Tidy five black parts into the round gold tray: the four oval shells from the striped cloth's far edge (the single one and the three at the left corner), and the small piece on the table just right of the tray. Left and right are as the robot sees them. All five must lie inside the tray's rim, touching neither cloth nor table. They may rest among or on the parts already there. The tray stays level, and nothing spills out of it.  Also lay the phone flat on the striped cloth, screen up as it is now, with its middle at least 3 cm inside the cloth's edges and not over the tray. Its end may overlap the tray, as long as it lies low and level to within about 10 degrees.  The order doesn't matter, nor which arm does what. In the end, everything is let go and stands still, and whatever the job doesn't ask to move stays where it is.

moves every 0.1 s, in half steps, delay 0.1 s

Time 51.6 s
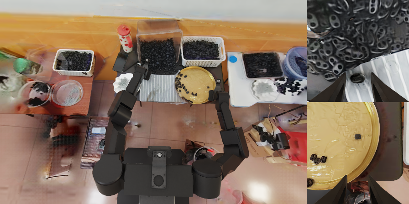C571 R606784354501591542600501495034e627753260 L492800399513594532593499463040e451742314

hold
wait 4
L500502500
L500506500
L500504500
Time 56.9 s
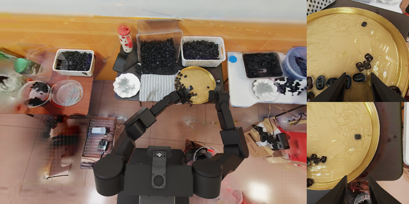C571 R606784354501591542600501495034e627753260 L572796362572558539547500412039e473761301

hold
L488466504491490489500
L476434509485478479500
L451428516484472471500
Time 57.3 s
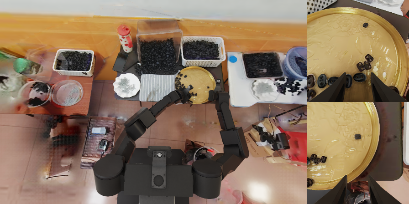C571 R606784354501591542600501495034e627753260 L571793362572557540552495414039e471762300

L427452521484472471500
L407478529484472474500e436532475
L402488531483472475500e436528475
L402492531485472479500
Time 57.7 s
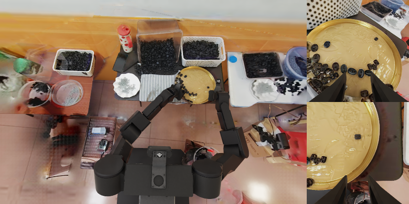C571 R606784354501591542600501495034e627753260 L556784368573549549566473430039e462769294

L406492527484472474500
L409498525484472474500
L403500530483470475500
L402498531483470475500
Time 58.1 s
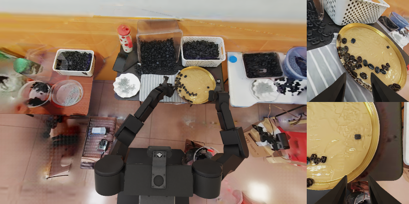C571 R606784354501591542600501495034e627753260 L538784373570543557571453448039e454774288

L402496531484472474500
L400496530484472474500
L396500531484470477500
L397500529484470477500
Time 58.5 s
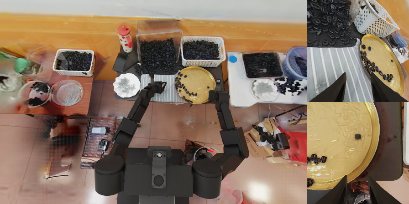C571 R606784354501591542600501495034e627753260 L520783379565539565570436468039e449778283

L400498530483470475500
L400498530483470475500
L400498530484470477500
L399500528484472477500
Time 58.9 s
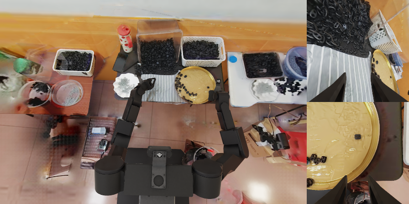C571 R606784354501591542600501495034e627753260 L502783385557537573562422491039e447779279

L401502527483472475500
L397504529483470475500
L399502531484470477500
L397502532482470478500
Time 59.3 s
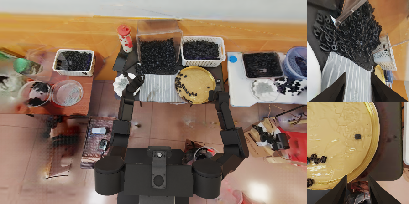C571 R606784354501591542600501495034e627753260 L487783390550537578549413509039e446780278

L397498535483470475500
L395494536484470474500
L397498535483470475500
L396502533482472478500
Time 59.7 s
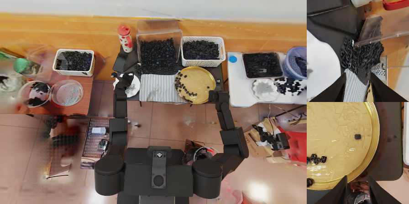C571 R606784354501591542600501495034e627753260 L466783396540540583528409531039e444778282

L394498535485474479500
L383500536491484489500
L374504538497494497500
L365514537
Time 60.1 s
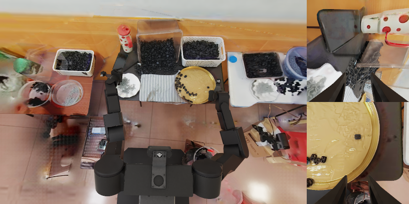C571 R606784354501591542600501495034e627753260 L446782403535541585517409537039e438772287

L367524533493496498500
L423564519493496498500
L469598507495496497500
L511614494492500494500
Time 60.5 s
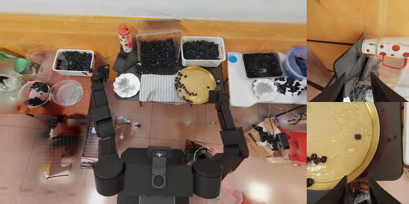C571 R606784354501591542600501495034e627753260 L428785409532539586518408535039e428764291

L518610488488500494500
L512560493493500495500
L507526497496500495500
L505500503
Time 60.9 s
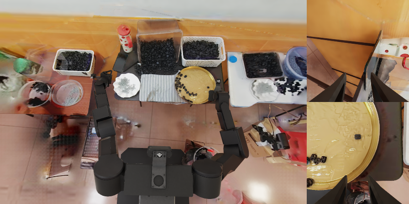C571 R606784354501591542600501495034e627753260 L429802406533543584517410539039e428764291

L505496503
L505496503
L505496503
L505496503
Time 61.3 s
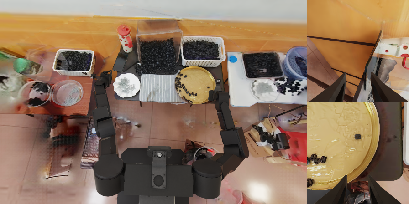C571 R606784354501591542600501495034e627753260 L429801407533543584517410539039e428764292

L503498503
hold
hold
hold
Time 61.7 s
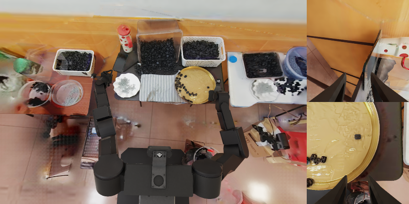C571 R606784354501591542600501495034e627753260 L430801407534542584516409539039e428764292

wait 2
L509500514
L518498529
L529496538
L533498538
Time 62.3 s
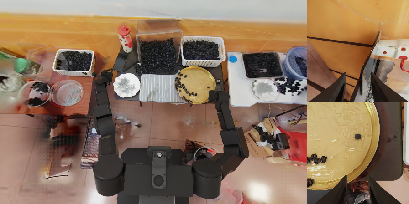C571 R606784354501591542600501495034e627753260 L432799412533540586514408537039e428760296

L524512517494504502500
L513522497491504502500
L504518492495502504500
L502512493
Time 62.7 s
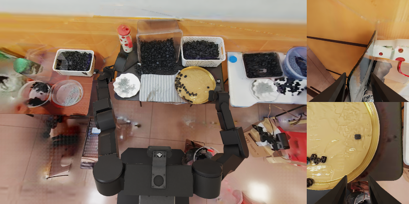C571 R606784354501591542600501495034e627753260 L434798415533540585513408538039e429754301

L502512493
L502512493
L502506496
hold
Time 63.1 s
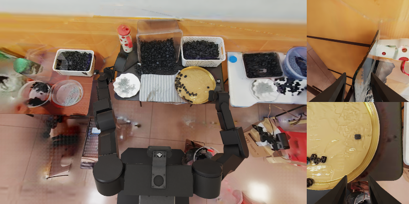C571 R606784354501591542600501495034e627753260 L434800414533542584514409539039e429754301

hold
hold
hold
hold
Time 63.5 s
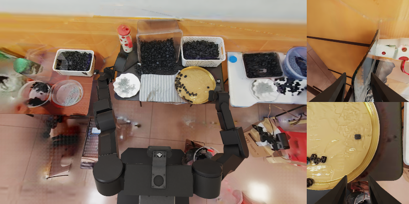C571 R606784354501591542600501495034e627753260 L434800415533542585515409539039e429755301

L500500500500500500461
L500500500500500500460
L500500500500500500475
L501500502500500500491
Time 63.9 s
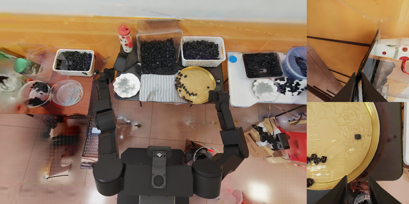C571 R606784354501591542600501495034e627753260 L434800414533542585515409539010e429755301

L500500500500500500491
L500500500500500500491
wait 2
L500476500507500497492
L498452501516500492492
L496426501527500489492
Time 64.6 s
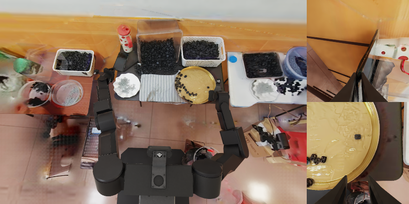C571 R606784354501591542600501495034e627753260 L435798414534540585515408537009e430756300

L490414503530498486493
L487404503533496486494
L486406501531496488500
L486416483528496490500
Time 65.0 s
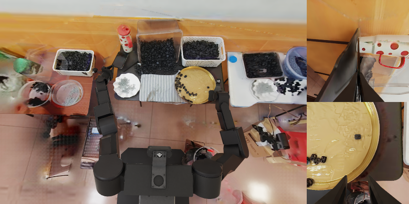C571 R606784354501591542600501495034e627753260 L435786414537523590508403522004e431763294

L488428466521496491500
L489442445515494496496
L490458431512494498496
L492456417513494500496
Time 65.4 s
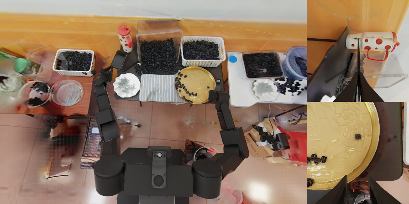C571 R606784354501591542600501495034e627753260 L435779404536515592503401515004e435773283

L492452411512492498496
L512448407513492500496e547554421
L532448407511492501496
L569456420510492500496
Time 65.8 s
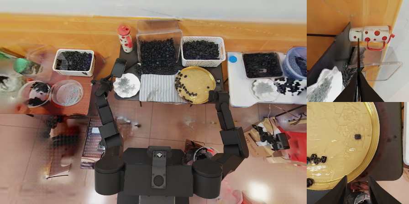C571 R606784354501591542600501495034e627753260 L439778386532516593502401516004e442784268

L589458432511492501496
L604466441510494500496
L615468445510496500496
L614470446507496499496
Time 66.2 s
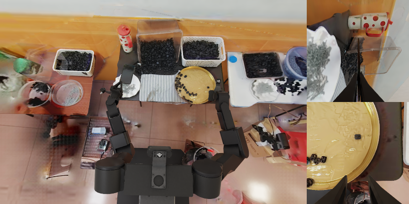C571 R606784354501591542600501495034e627753260 L455776375527514595502401514004e456790257

L611474446507494499496e546510442
L611474446507494499496e534508444
L615478442
L603494449504496499496
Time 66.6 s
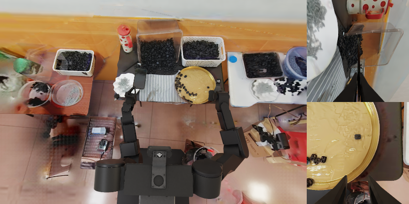C571 R606784354501591542600501495034e627753260 L479776363522514597503401513004e467792245

Re500500500 L567490471506498495496e510502471
Re500500500 L524492491e466504497
L523502487505498506496
L527532489505496503496
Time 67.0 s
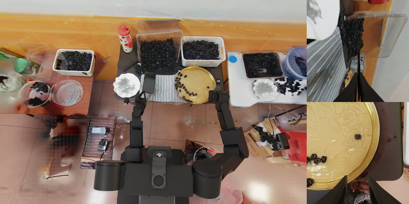C571 R606784354501591542600501495034e627753260 L488776359518511598502401511004e469792239

L547568488e472504481
L522602498493504498496e444506494
L497604505495504507496
L491576505
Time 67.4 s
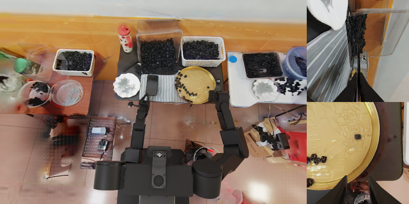C571 R606784354501591542600501495034e627753260 L494789358521509597502400509004e464793237

L497556503e459500510
L491526502e460500512
L494510502501502507496
L492502506
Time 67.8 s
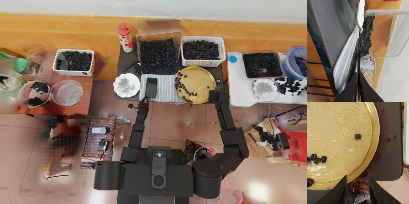C571 R606784354501591542600501495034e627753260 L494796358521510597501401510004e459793238

L497498505
L497498505
L497498505
L498498504
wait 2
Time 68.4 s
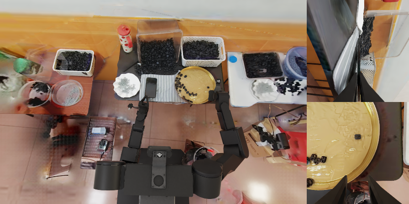C571 R606784354501591542600501495034e627753260 L494796358520510597501401510004e459793239

hold
L498500504487500503518
L499500506471500506518
L501486504469500507514
L501488502469500507500e483496542
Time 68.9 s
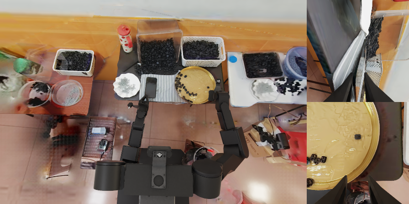C571 R606784354501591542600501495034e627753260 L494797359519525595505403525019e459793241

L498488491475500505500e472496533
L498488481484506508500
L493488467494502502500
L492488458
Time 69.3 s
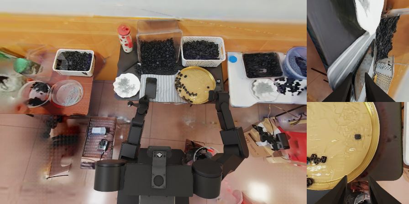C571 R606784354501591542600501495034e627753260 L494797357518543588509410542021e457792246

L486476439
L483462429e468504454
L483434429e467502460
L484424430
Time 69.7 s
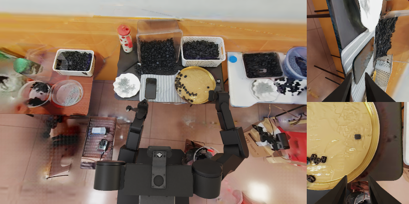C571 R606784354501591542600501495034e627753260 L491791346518544588509410543021e455793240

L492448452
L501472479
L500498490
L499504493
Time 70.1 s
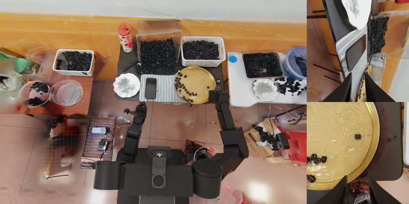C571 R606784354501591542600501495034e627753260 L490784341518542589508409541021e453793237

L499506493
L501506492
L499506493
L501502494
hold
